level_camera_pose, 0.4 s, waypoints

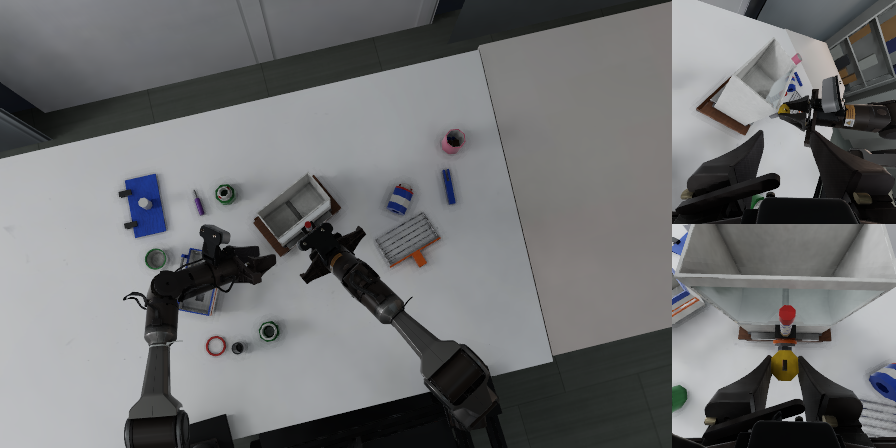R -37 1396 163, -35 84 41, 77 0 64, 33. L -157 1304 128, 76 55 35, 65 -67 -36, 60. Camera 1499, 0 99 15, 100 0 0
R491849291465584541577500564033 L461826282576555535565433464060

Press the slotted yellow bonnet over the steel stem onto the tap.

R491850291465584542577500564000
